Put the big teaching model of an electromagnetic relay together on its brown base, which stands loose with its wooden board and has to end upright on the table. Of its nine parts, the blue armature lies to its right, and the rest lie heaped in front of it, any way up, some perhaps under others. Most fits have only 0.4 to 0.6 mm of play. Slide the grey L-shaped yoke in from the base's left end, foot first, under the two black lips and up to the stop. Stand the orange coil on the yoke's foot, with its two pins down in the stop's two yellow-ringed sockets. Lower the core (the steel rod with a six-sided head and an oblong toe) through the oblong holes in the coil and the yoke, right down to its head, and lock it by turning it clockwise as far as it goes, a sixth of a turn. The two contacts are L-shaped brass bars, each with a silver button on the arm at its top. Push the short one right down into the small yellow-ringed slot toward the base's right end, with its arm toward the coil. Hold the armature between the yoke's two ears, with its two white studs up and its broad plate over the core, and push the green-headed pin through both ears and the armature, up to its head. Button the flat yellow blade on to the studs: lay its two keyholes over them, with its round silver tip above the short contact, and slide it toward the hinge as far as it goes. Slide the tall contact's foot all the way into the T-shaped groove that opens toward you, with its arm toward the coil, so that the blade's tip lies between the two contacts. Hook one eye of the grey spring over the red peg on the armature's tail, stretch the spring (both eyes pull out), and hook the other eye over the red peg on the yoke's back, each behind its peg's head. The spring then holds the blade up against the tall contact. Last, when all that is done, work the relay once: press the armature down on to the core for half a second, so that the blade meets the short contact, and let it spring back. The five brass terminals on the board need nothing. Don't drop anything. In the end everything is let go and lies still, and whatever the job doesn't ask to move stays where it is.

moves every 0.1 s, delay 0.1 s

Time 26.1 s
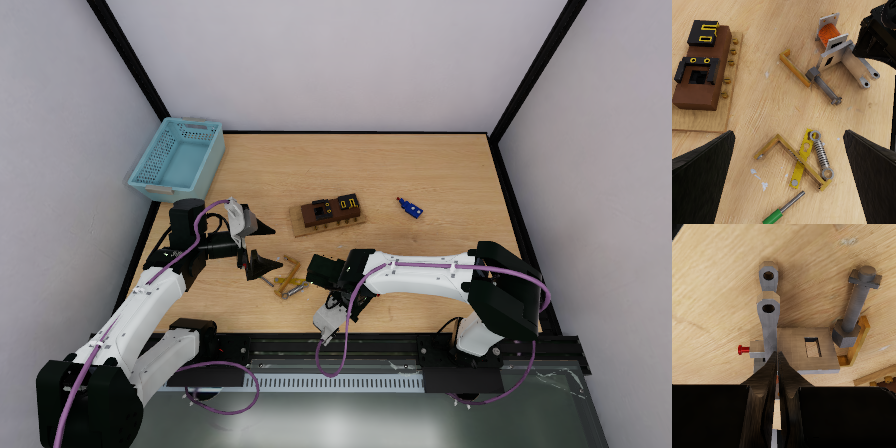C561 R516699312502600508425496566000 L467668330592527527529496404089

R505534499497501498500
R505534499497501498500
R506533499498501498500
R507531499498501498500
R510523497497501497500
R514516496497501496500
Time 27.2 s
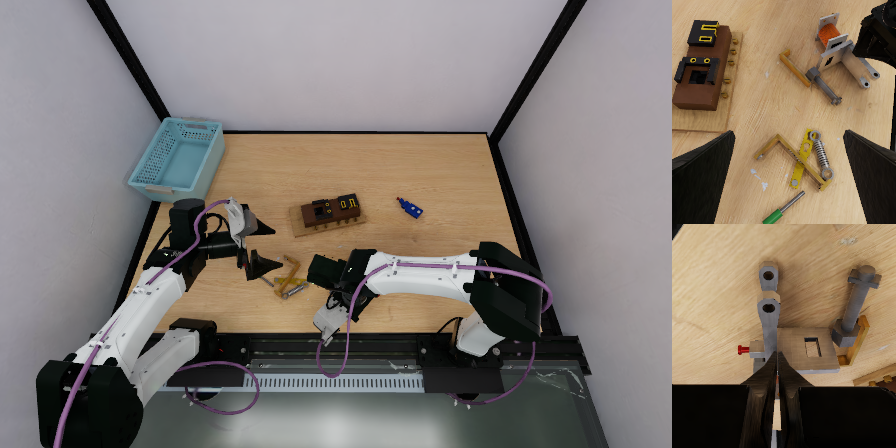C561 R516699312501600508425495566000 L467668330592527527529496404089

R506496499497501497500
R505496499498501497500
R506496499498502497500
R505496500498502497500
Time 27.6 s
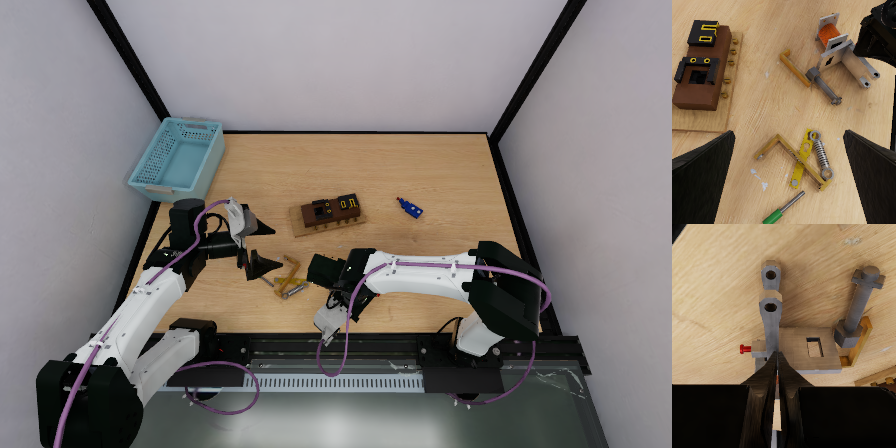C561 R517699311502600507425497566000 L467668330592527527529496404089

R504496500498502498500
R502496501
R500496501
R498497501
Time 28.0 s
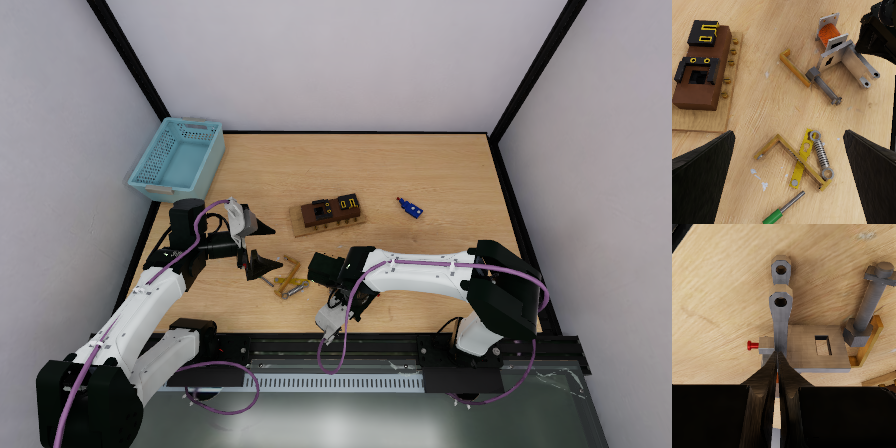C561 R518698311505600505425501567000 L467668330592527527529497404089

R498498501
R498499501
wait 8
R498499500
R498502500501500500523
R499504501501500500523
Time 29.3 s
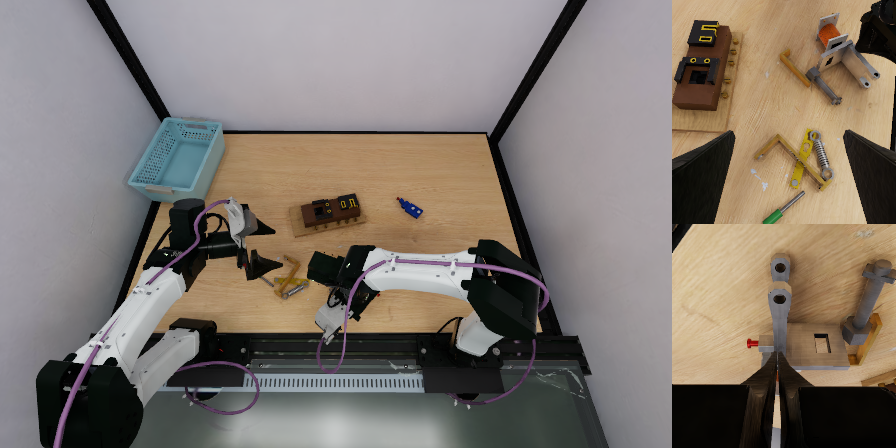C561 R518698311505600505426501567001 L467668330592527527529497404089

R500506500500500500520
R501507500
R502507499
R502506499
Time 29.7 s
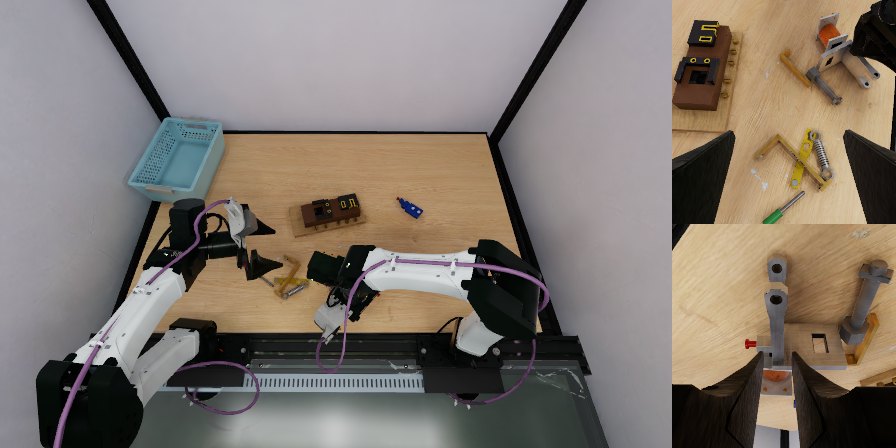C561 R518698311504600505426500567023 L467668330592527527529497404089

R503506499
R504506499
R504506498
R504506498
R504505498
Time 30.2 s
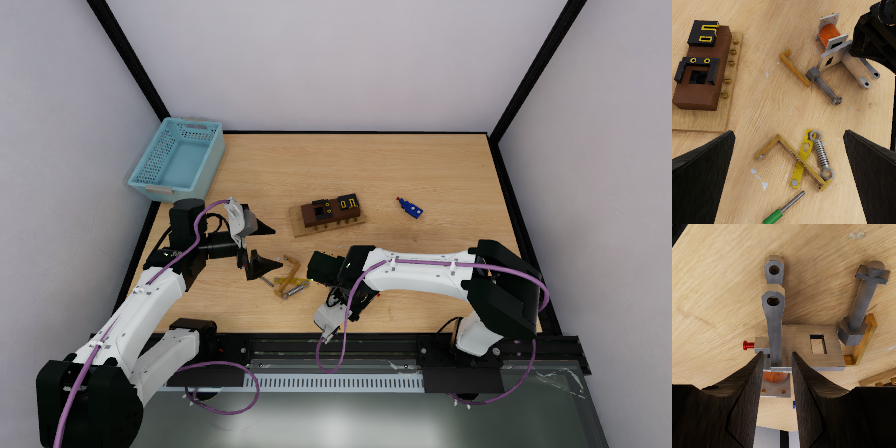C561 R518698311504600505426500567023 L467668330592527527529497404089

R502503499
R501502500
hold
hold
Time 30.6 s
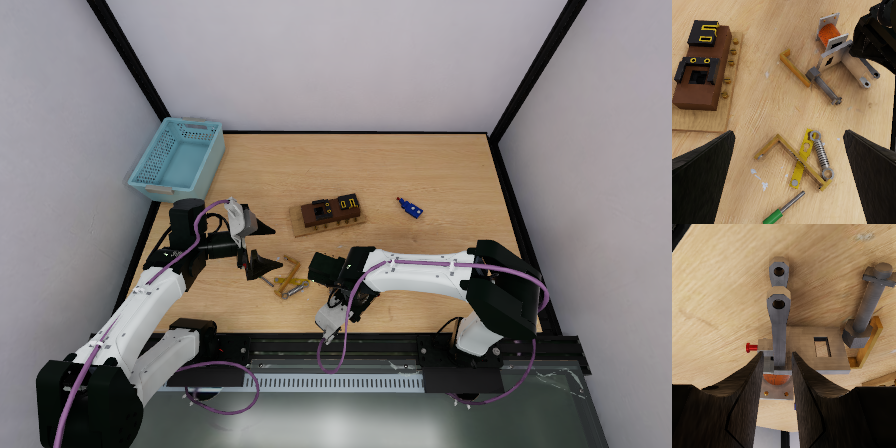C561 R518699311504600505426500567023 L467668330592527527529497404089

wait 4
R498501500
R496502501501500502500
R495510502
R494516504502499503500
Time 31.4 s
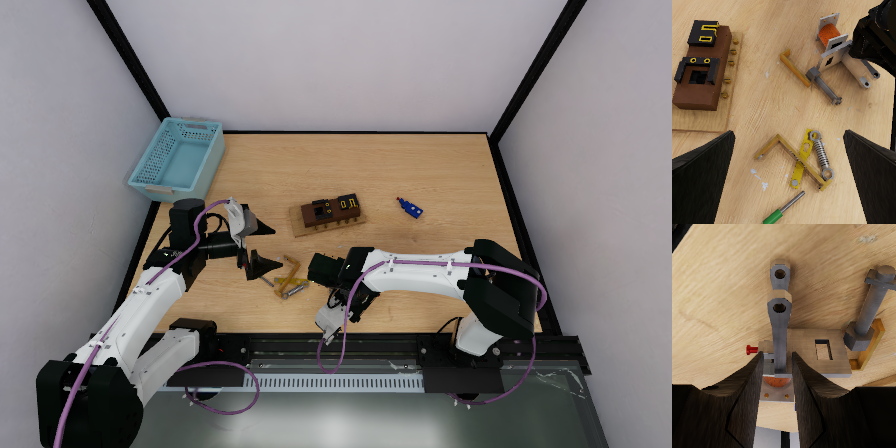C561 R518700311505600505426500567023 L467668330592527527529497404089

R496520503501499501500
R498522503
R498517503
R499513502501499501500
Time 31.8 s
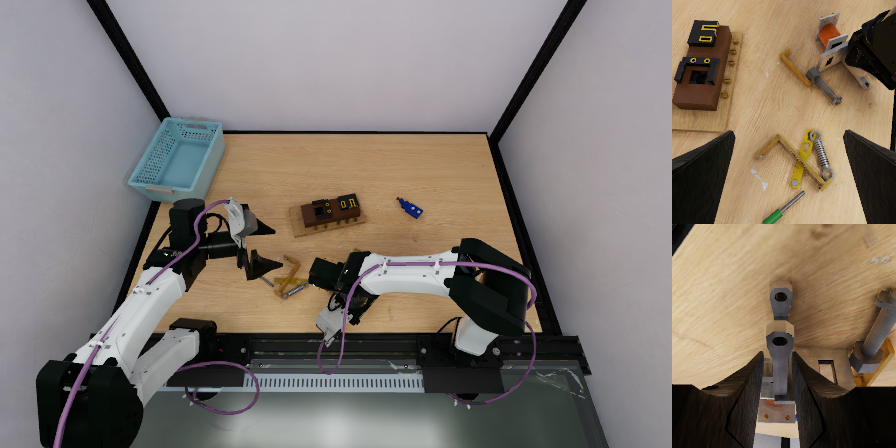C561 R519706311506600504426501567023 L467668330592527527529497404089

R498506502
R498503502501499500500
R498501502
R499500502
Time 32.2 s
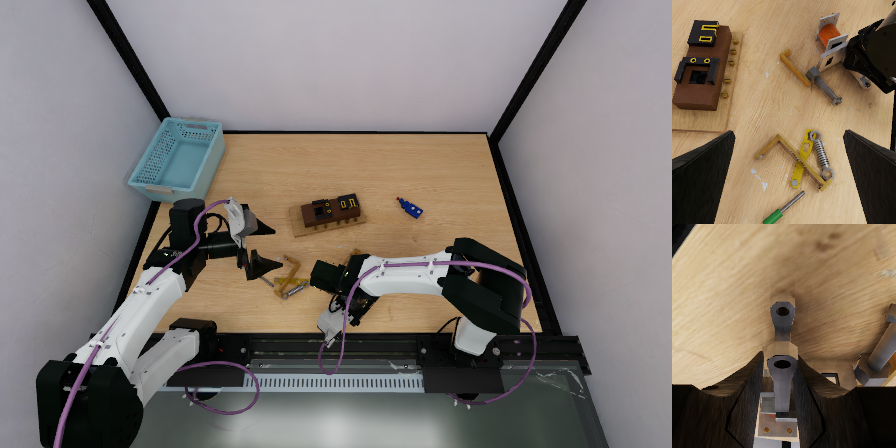C561 R519709311505600504426501567023 L467668330592527527529497404089

R498499502
R498499502
R498499502
R498499502
R498499502501499501478
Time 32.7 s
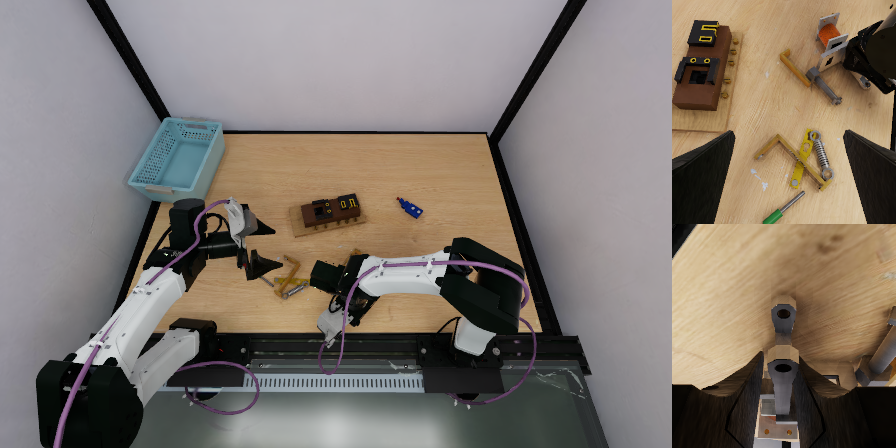C561 R519709311506600504426501567023 L467668330592527527529497404089

R498499502501500501478
R499499501500500500486
R500499500500500500491
R500499500500500500491
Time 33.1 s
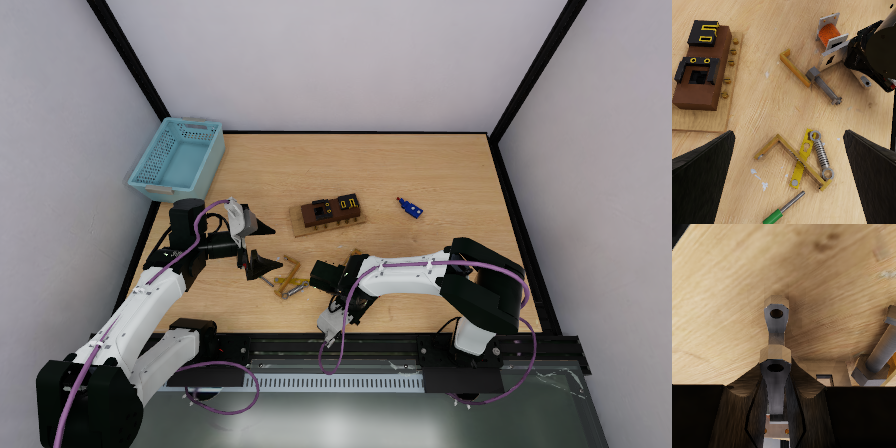C561 R519709312506600505425501567010 L467668330592527527529497404089

R500499500500500500491
R500497500
R501496499
R504488498
R507480497499500499491
R506470497
R503461498499500499491
R496463501500500502491
R493470503501500503491
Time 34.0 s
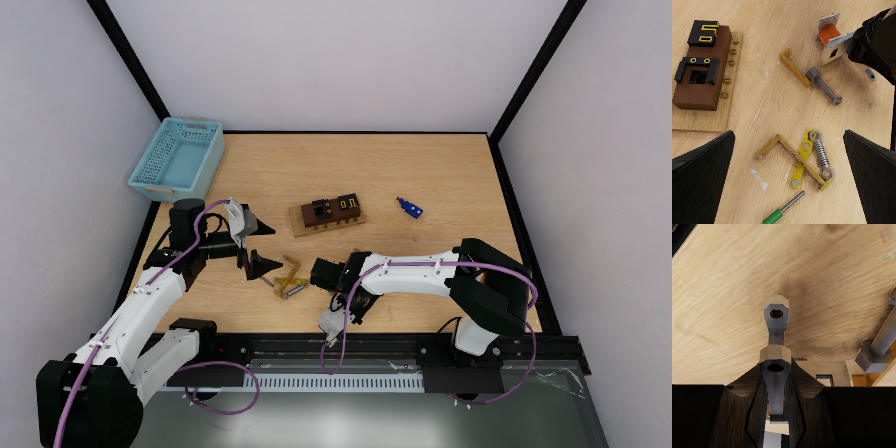C561 R520704311507600505425502566010 L467668330592527527529497404089

R497481501
R501486499
R501488499
R500488500
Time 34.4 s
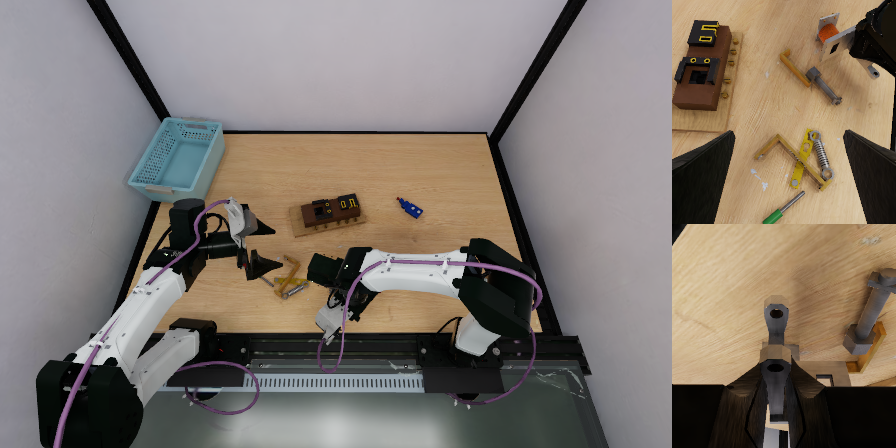C561 R519701312507600505425502566010 L467668330592527527529497404089

R499488500
R498489500
R498490501
R498492501
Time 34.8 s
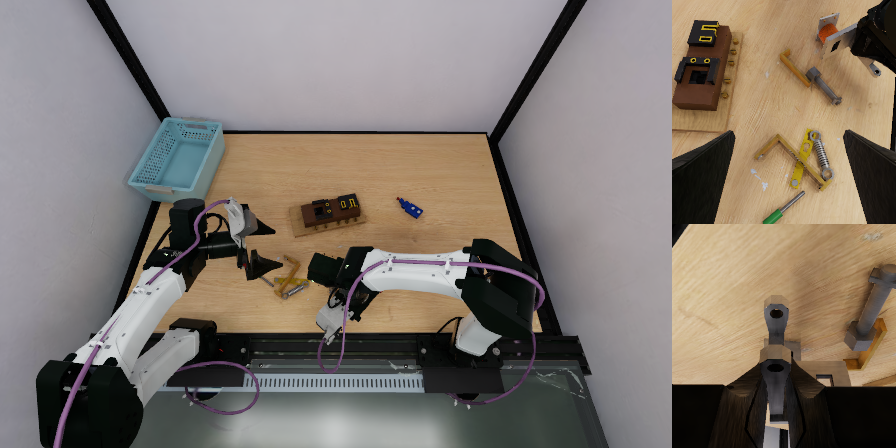C561 R519699312506600505425501566010 L467668330592527527529497404089

R499496500
hold
hold
hold
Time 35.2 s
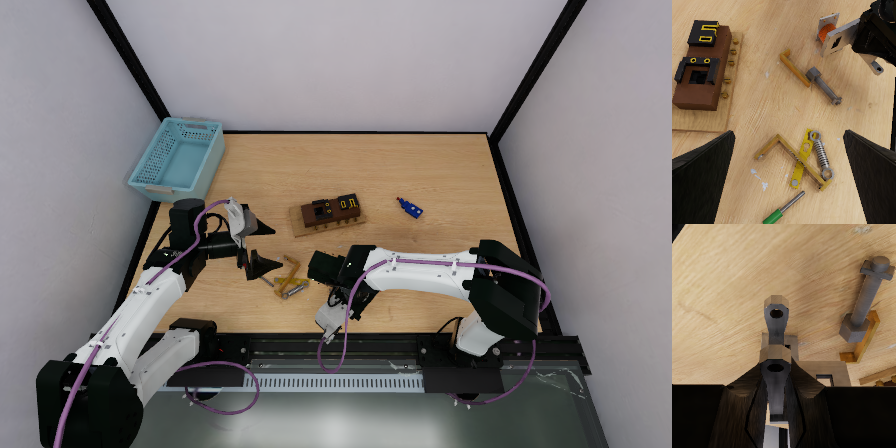C561 R518697312505600505425500566010 L467668330592527527529497404089

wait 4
R497498504502500501491 L497505499496498499500
R494495507504500502491 L493509497492496499500
R485491519510500505491 L482521494481490498500
R477487529514501508491 L473532490471485496500
R469481541520502510491 L464537487462478494500
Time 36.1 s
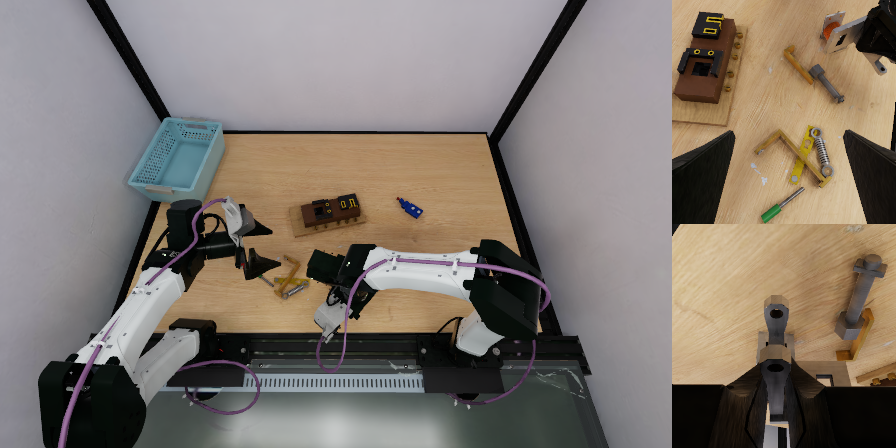C561 R517697312504600506425499566010 L465669331592528529532494406089

R462477551524504513491 L461536485457474491500
R458471559528507516491 L458520492459471491500
R456469564531509518491 L456506499462470491500
R457464568533514520491 L455484511471473495500
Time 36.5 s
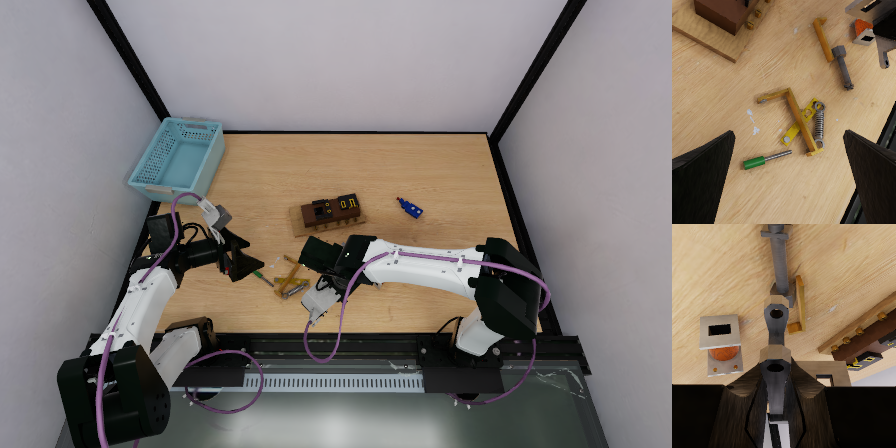C561 R508689325492596526429476566010 L449678331581536547559461429089

R457458571534518523491 L451465524480475501500
R460452573534524528491 L452452529489482507500
R464447574534528533491 L455447529493487511500
R471447570533531537491 L462446527497494514500
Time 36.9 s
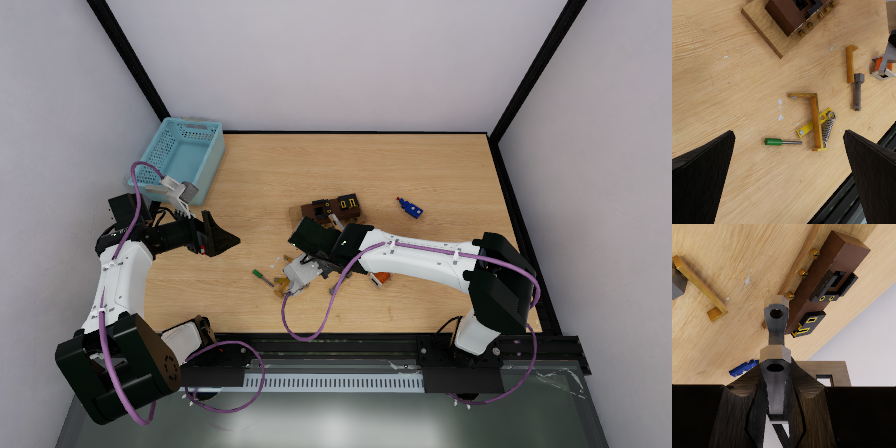C561 R498679342480583552446447565010 L433667341566545560574452453089

R476447567531533540491 L467446526500500518500
R480451561528534544491 L476449526505508520500
R482452557526534547491 L482450527508515523500
R485457551524533551491 L496463529512525521500
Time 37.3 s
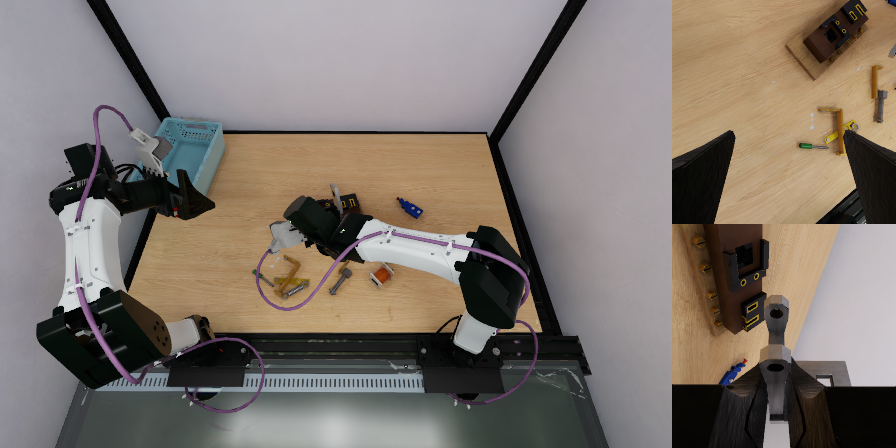C561 R493669357476565573477424561010 L423649352558551564582466453089

R487460547523532553491 L509474529513534520500
R488467542521529556491 L524496526514540514500
R488472539519527557491 L533509523514544508500
R486480534517524559491 L542523516514545498500
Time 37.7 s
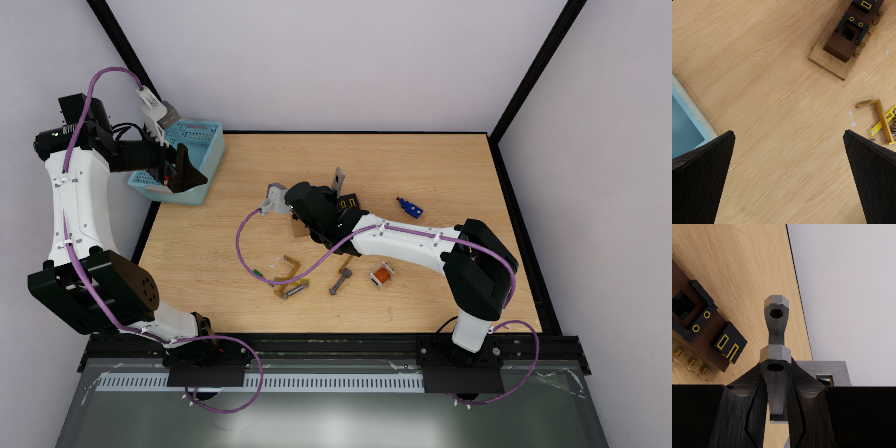C561 R490662370478540589531416545010 L422639366564555554568494427089

R485487530516522560491 L548528513515544490500
R478496523514518561491 L551533506514539482500
R473503517513514562491 L551532501513534477500
R466514509511510560491 L546530496509525475500
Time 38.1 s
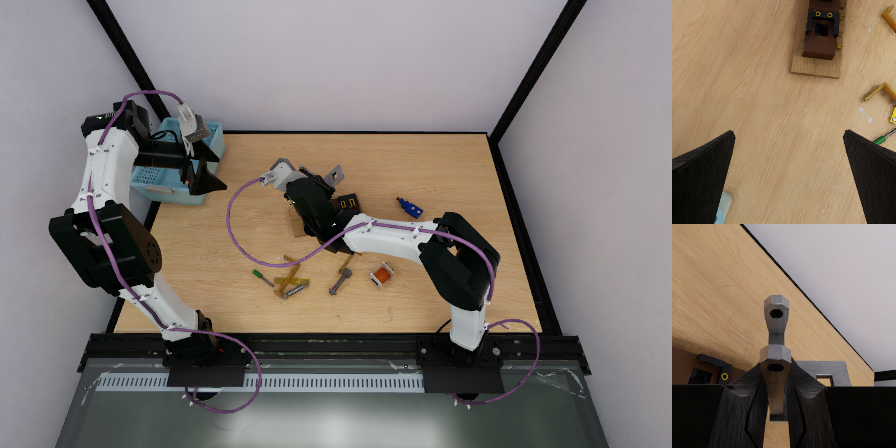C561 R486661378481523596568433530010 L432650372581550532537499407089

R461521503510506558491 L540530491504518475500
R457531495508503551491 L530522489499510479500
R451535485506499545491 L522512490497505484500
R452533478505496537491 L515500492497502488500
